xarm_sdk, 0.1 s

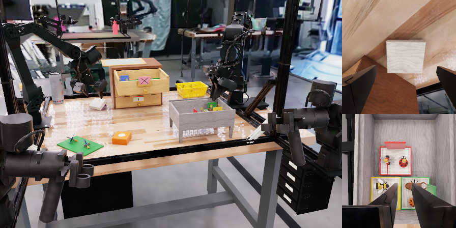R -229 -236 148, 2 37 -93, 100 -6 0, 16. L 161 201 75, 32 -29 -90, 67 74 0, 80. Camera -1255 228 503, 90 -26 -36, -27 -96 0
right.set_servo_cartesian([-229.3, -235.8, 147.5, 179.8, -21.8, 86.9])
right.set_gripper_position(172)
left.set_servo_cartesian([161.1, 201.1, 74.5, -180.0, 25.8, 138.1])
left.set_gripper_position(847)

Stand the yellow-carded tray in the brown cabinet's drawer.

right.set_servo_cartesian([-232.7, -241.5, 144.5, 180.1, -22.2, 87.3])
right.set_gripper_position(175)
left.set_gripper_position(846)
